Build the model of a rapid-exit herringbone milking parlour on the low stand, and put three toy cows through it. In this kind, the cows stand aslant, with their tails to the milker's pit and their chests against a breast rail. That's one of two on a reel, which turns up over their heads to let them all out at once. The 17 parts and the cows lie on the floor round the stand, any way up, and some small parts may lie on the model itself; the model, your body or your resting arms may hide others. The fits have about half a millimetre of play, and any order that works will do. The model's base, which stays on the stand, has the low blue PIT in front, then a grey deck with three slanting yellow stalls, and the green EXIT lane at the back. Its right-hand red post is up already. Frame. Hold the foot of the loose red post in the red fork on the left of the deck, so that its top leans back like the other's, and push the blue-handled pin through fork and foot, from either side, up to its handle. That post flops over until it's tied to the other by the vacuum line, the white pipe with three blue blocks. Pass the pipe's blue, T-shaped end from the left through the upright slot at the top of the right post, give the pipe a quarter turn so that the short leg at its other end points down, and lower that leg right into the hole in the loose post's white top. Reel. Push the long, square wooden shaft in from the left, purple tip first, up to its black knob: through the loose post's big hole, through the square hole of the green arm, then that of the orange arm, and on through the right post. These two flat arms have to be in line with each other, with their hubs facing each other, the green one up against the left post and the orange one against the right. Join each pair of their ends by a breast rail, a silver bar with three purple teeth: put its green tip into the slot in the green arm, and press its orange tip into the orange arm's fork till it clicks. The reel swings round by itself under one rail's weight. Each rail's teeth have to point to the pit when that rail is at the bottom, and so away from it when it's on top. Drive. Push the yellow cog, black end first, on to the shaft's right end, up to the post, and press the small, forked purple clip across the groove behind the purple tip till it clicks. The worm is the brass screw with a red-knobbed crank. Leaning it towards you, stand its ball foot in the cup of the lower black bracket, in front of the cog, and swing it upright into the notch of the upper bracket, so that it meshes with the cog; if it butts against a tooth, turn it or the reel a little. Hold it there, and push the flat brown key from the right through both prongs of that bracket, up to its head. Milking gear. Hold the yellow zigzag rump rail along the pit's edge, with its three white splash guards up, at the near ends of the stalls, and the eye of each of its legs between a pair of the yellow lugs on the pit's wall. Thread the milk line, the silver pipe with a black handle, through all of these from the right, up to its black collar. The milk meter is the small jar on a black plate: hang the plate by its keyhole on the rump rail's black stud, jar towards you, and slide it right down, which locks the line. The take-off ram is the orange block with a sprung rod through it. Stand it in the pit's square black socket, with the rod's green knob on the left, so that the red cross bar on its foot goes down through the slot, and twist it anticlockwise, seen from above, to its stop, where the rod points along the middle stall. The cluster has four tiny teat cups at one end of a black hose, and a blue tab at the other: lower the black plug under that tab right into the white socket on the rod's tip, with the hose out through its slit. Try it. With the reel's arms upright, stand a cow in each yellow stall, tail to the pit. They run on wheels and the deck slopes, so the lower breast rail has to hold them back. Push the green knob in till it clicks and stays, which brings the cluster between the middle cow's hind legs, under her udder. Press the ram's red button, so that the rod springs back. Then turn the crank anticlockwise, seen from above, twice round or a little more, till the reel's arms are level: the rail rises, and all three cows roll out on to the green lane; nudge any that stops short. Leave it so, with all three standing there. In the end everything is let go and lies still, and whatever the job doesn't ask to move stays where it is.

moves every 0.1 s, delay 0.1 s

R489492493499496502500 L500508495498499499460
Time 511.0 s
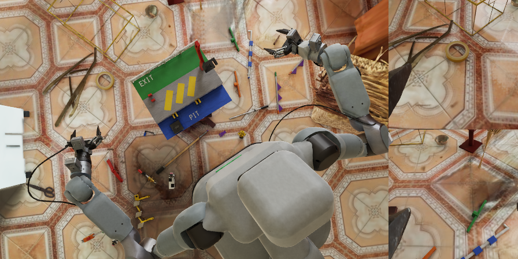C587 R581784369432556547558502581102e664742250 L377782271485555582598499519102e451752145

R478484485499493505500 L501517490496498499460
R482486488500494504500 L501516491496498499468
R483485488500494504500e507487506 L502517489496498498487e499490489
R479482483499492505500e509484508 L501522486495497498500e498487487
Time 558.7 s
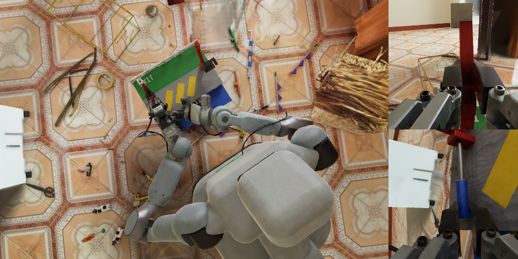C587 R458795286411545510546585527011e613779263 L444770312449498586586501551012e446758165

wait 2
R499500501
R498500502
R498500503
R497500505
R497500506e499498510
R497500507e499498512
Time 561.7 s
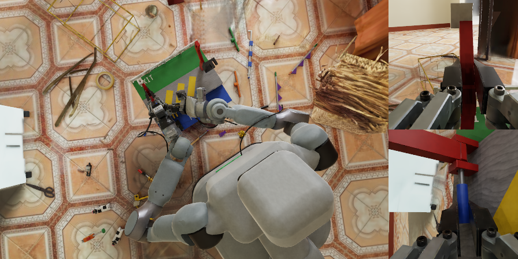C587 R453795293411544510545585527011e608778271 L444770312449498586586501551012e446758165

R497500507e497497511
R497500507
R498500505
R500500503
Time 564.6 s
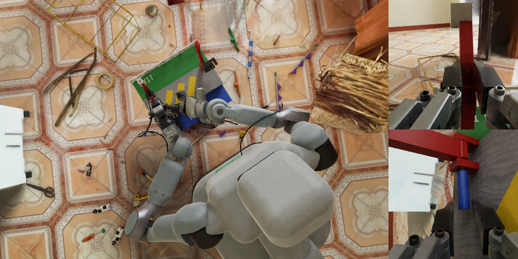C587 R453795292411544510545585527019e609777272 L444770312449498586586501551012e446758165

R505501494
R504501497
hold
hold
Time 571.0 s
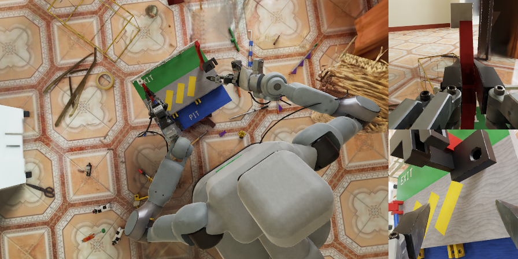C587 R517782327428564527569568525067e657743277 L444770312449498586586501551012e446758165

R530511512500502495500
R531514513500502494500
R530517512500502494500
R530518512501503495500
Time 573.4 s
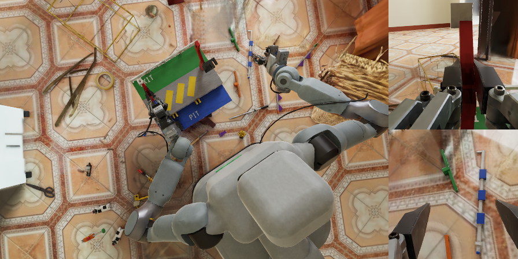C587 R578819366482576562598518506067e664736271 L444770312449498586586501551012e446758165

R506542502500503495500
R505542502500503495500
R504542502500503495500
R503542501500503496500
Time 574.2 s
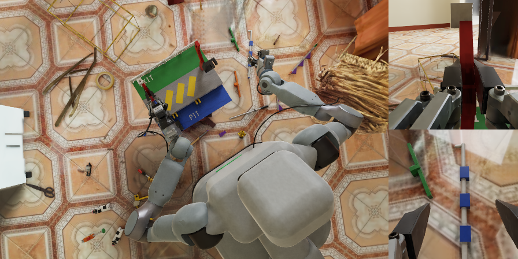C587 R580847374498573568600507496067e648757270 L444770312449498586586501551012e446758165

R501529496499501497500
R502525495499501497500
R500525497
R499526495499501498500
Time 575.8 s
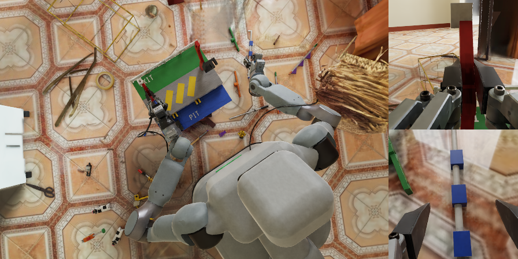C587 R581866378506570571600500491067e634767271 L444770312449498586586501551012e446758165

R499506492
R500505494
R500504496
R500502497
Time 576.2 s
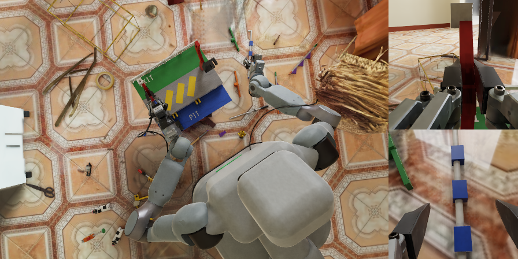C587 R581867377506571570600500492067e634767271 L444770312449498586586501551012e446758165

R500502498
hold
hold
hold
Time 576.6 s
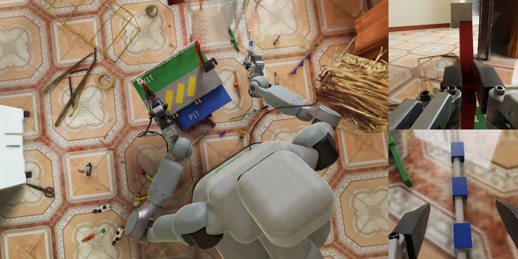C587 R581867376506571570600500492067e634768271 L444770312449498586586501551012e446758165

hold
R500509509500500500487
R500516516500500500487
R503515518500501499490
R504509513
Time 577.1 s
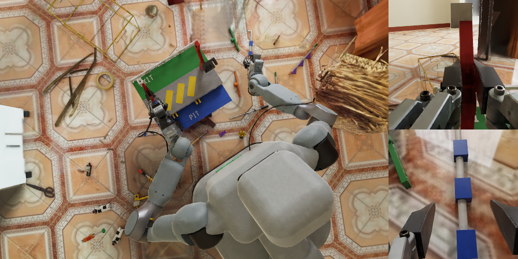C587 R580872379505572570600500492056e631769273 L444770312449498586586501551012e446758165

R502508510
R501508510
R501507509
R502505508
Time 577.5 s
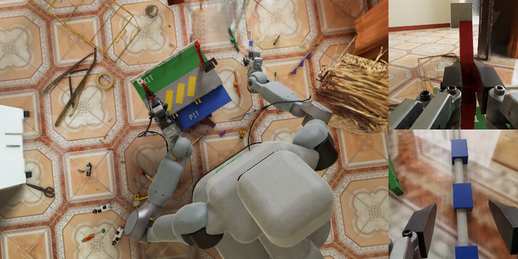C587 R581876383506572569600500492054e626770275 L444770312449498586586501551012e446758165

R501505507
R501502505
R500502505
R500503506
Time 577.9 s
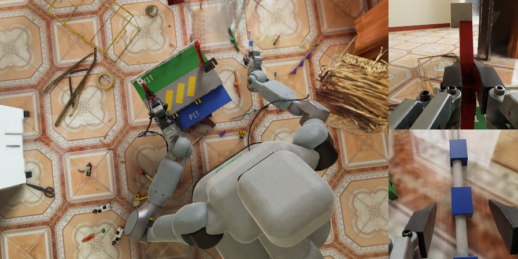C587 R581878385506572569600499492054e624771277 L444770312449498586586501551012e446758165

R500504507
R501502505
R500499503
R500498502
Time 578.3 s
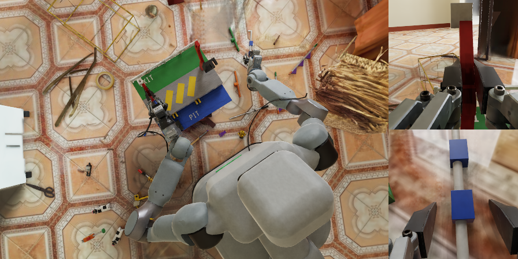C587 R581879387506572569600499492054e622771278 L444770312449498586586501551012e446758165

R500499502
R500499502
R500498502
R499499501
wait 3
R500500500500500500460
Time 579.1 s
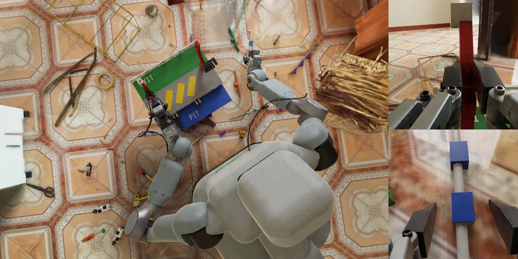C587 R581879387506571570600499492054e622771278 L444770312449498586586501551012e446758165

R500500500500500500460
R500500500500500500460
R500500500500500500476
R500500500500500500481
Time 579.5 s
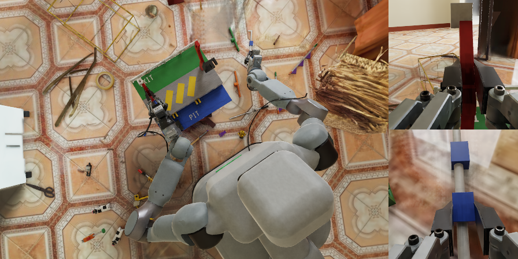C587 R581879387506571570600499492020e623771278 L444770312449498586586501551012e446758165

R500500500500500500481
R500500500500500500481
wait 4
R500481500
R500463500
R492449511501497501490
R483447516502494501490
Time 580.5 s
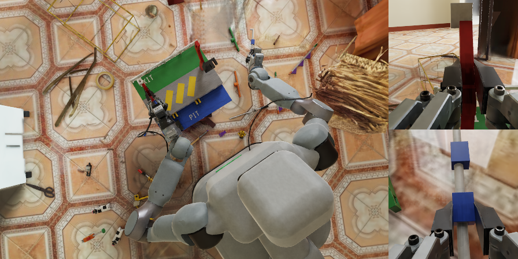C587 R582870387507572569600498492020e628768278 L444770312449498586586501551012e446758165

R479446521502492501490
R479448520501492501490
R479446522502492501490e509490509
R477445522502491501490e507490509
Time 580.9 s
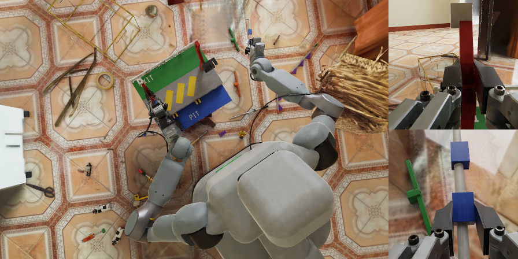C587 R574849394499571570600499503020e635762282 L444770312449498586586501551012e446758165

R477446520502491501490
R477444521502491501490
R476445518502490502490
R477444518502490502490
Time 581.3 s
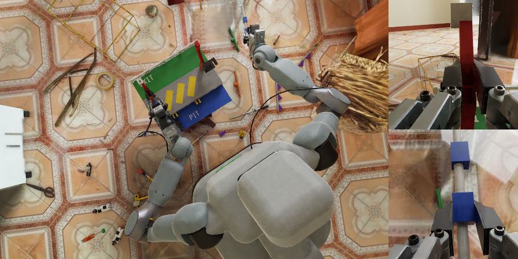C587 R565829402489570570599500516020e637757287 L444770312449498586586501551012e446758165

R478445515502490501490
R476443514502490501490e509472525
R475444510501489501490e510467526
R475444508502488500490
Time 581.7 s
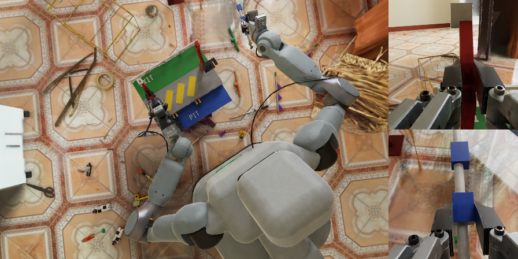C587 R556807407477569569595501530020e641748295 L444770312449498586586501551012e446758165

R474447501501487500490
R474447497501487500490
R474447490502486501490e511463517
R473450483501485501490e516450518
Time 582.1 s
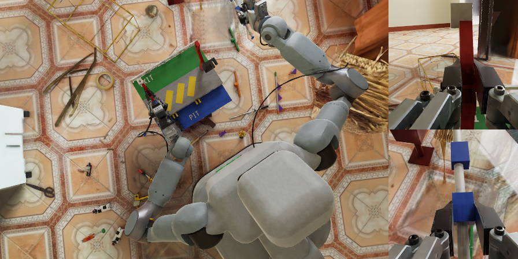C587 R545786407465568564588501548020e643737302 L444770312449498586586501551012e446758165

R476457473501484499490
R474463464501484499490
R471468459500485500490
R469468460500485500490
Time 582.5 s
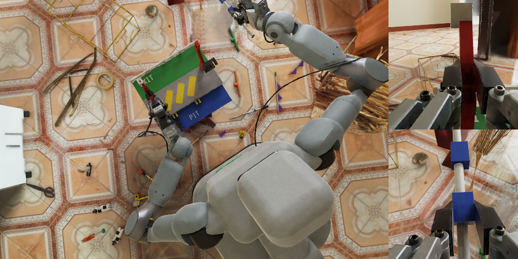C587 R535769395451568555575501566020e648720307 L444770312449498586586501551012e446758165

R467469463500486500490
R465469466501487500490
R469474472501489500490
R474479477500491500490
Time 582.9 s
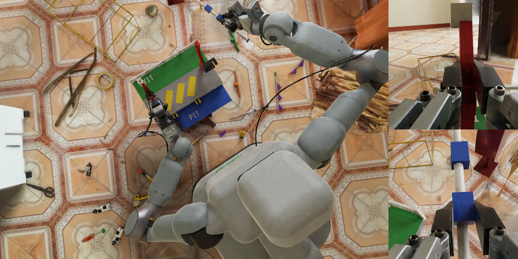C587 R521757380441568544561501579020e648708311 L444770312449498586586501551012e446758165

R484488487500494500490
R482488487500494500490
R478486484500494500490
R473481483501493500490
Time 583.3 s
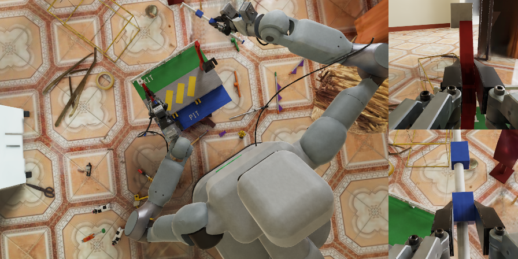C587 R513752374437568538553502585020e645701314 L444770312449498586586501551012e446758165

R474483483500493500490
R474483484500493500490
R474483486500494500490
R473483486500494501490
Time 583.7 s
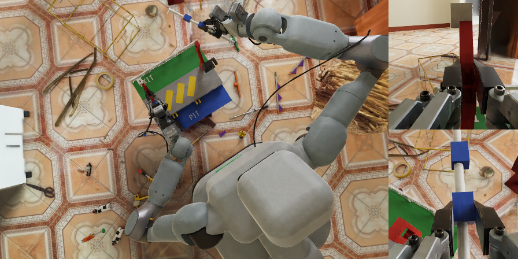C587 R502745367433568532545502589020e639694319 L444770312449498586586501551012e446758165

R473484487501494501490
R474485487500494500490
R473484487500494500490e479480509
R473484489501495500490
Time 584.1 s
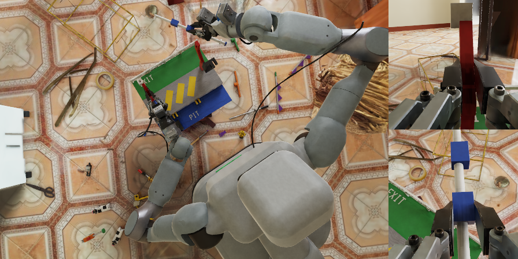C587 R490738360430567526536502593020e631688324 L444770312449498586586501551012e446758165

R472485488500494501490
R472486487500493501490
R472485488500493500490e477479506
R472487486500492500490e476477505
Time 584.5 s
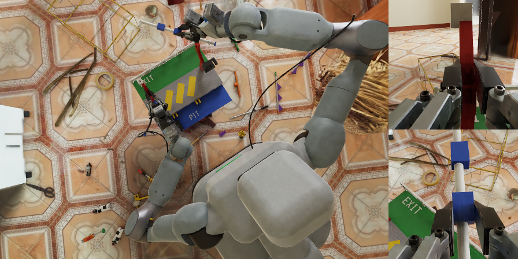C587 R478733354428566519527502596020e622683327 L444770312449498586586501551012e446758165

R472489487501491500490
R473494485501489500490
R473496482500488500490
R477502481500486500490e476484502
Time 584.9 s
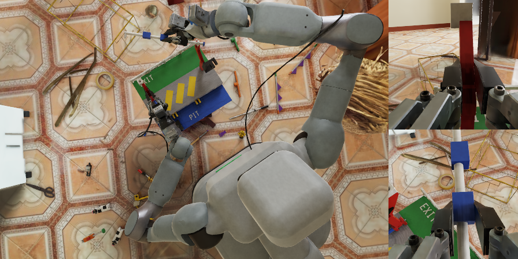C587 R466729347426566508511501599020e612677329 L444770312449498586586501551012e446758165

R479507480500483500490e475482500
R487515483500482499490
R492519485500483500490
R498526486500483499490
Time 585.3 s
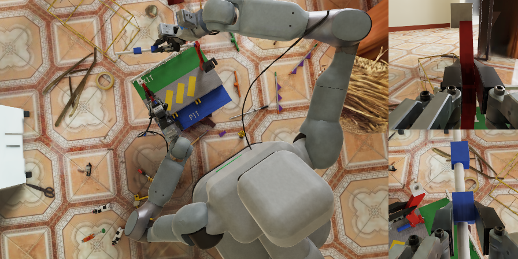C587 R459732337426566488485501599020e602672330 L444770312449498586586501551012e446758165

R502528485500483499490e483500502
R502518493500491499490e489497500
R505516497500494499490
R504514494500491500490
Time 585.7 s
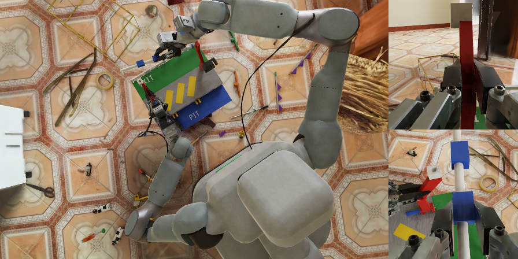C587 R459741332431567474465501594020e596673331 L444770312449498586586501551012e446758165

R505518494500492499490
R504514496500494499490
R504511497499495500490
R503509498499497500490
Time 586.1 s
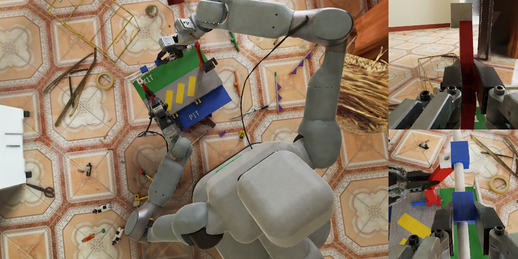C587 R461747330434567467455500589020e594674331 L444770312449498586586501551012e446758165

R503509498500497499490
R502507497500497500490
R503507498500497500490
R504508498500497500490
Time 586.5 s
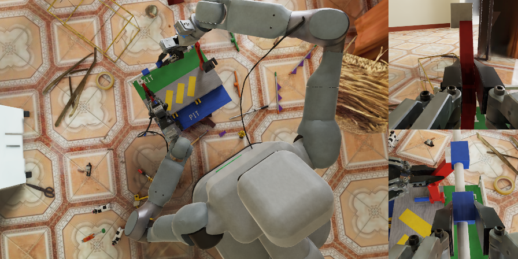C587 R462750329436568464451500587020e593676332 L444770312449498586586501551012e446758165

R502506499
R501504499
hold
hold
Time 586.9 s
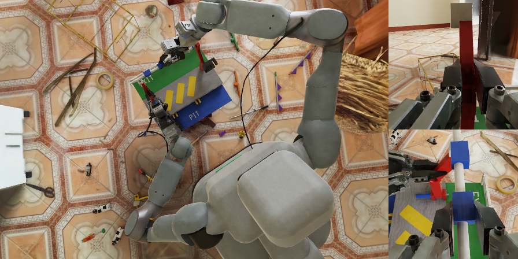C587 R463752328437568462449500586020e593676332 L444770312449498586586501551012e446758165

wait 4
R503499501499499499490
R506499503
R506499505
R504499504
R503499503
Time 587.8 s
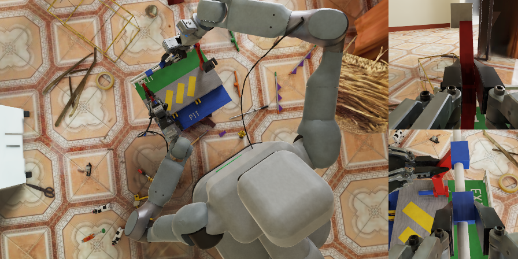C587 R464752329438568461448502586020e593676332 L444770312449498586586501551012e446758165

R504499503
R505499504
R505499503
R503499502
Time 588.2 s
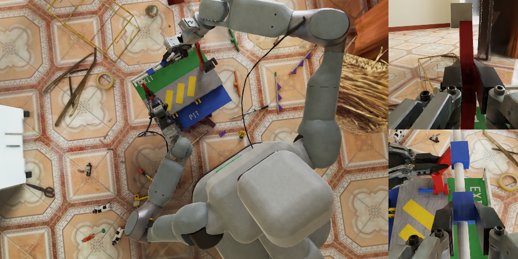C587 R466752330438568461448502586020e594676332 L444770312449498586586501551012e446758165

R502499501
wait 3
R503499502
R505500503
R506500504
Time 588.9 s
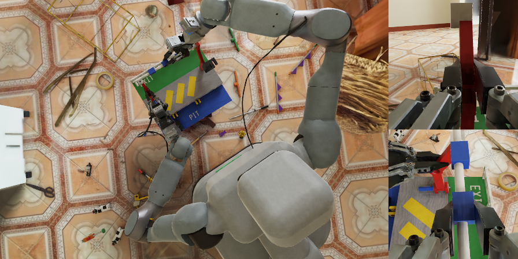C587 R467752331438568461448502586020e595676332 L444770312449498586586501551012e446758165

R504500503
R503500502
R504500502
R503500502
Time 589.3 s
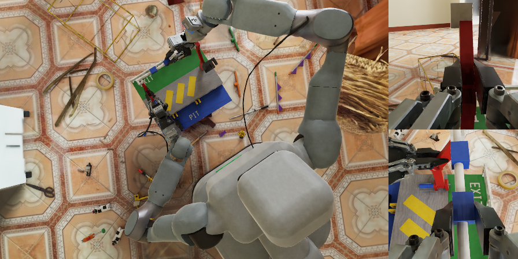C587 R469752332438568461448502586020e597676332 L444770312449498586586501551012e446758165

hold
hold
hold
R500499500506500504490
R500499501513500508490
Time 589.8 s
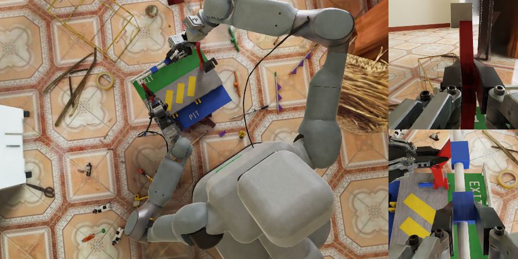C587 R469752332437568462448499586020e598676332 L444770312449498586586501551012e446758165

R500499500516501510490
R500498500516501510490
R500498499516501510490
R500498499516501511490e524510497
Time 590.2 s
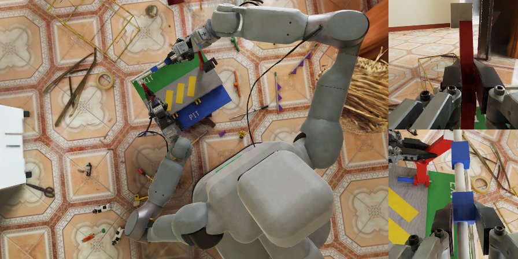C587 R469752333427565478451473583020e607676330 L444770312449498586586501551012e446758165

R500498498516501511490e523512497
R500497498515501510490
R500498498515501510490
R500500498516501510490
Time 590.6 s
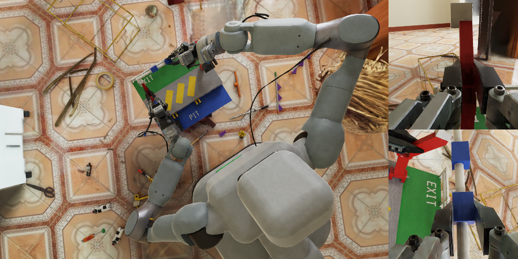C587 R469751333418556495458446574020e615680329 L444770312449498586586501551012e446758165

R500500497516501510490
R501500497515501510490e511516499
R501501498515501509490e509518499
R501501498515501509490
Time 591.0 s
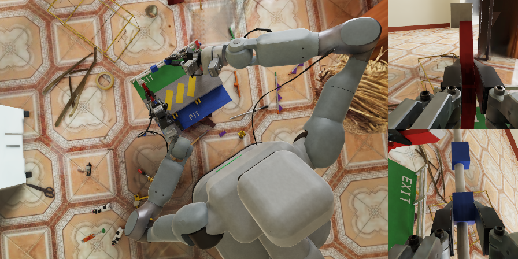C587 R469751333410543508469424557020e620684328 L444770312449498586586501551012e446758165

R500501498515501510490
R501503498514501509490
R502504498514501509490
R501503497515501509490
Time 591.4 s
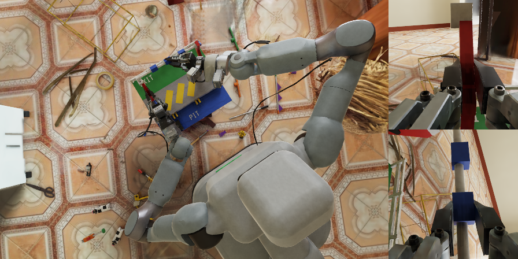C587 R469750334405526518482409538020e620689329 L444770312449498586586501551012e446758165

R501505497515501509490
R501505498515501509490e494523503
R501506499515501509490e493525502
R500504500515502509490
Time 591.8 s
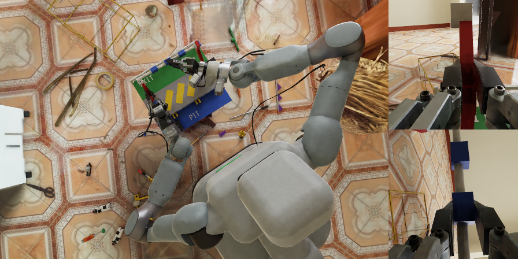C587 R469750333403507523497401514020e618696330 L444770312449498586586501551012e446758165

R500504500508501505490
R500505500
hold
hold
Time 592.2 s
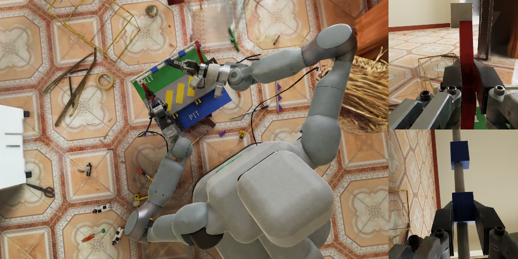C587 R469751333403498524503400505020e615701330 L444770312449498586586501551012e446758165

hold
R500499500
R500498501
R500498501
R500498501
R500498501
R500498501
R500498501
R500498501
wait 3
R500501500
R500503500501501500490
R499505500501501499490
R499508499
R500509499501499498490
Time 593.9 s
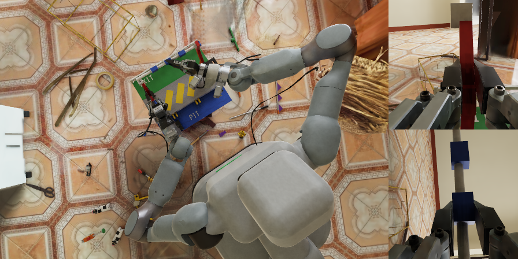C587 R469751333403498525503400504020e615701330 L444770312449498586586501551012e446758165

R501510499
R500510500501500497490
R500511500501500497490
R501510500
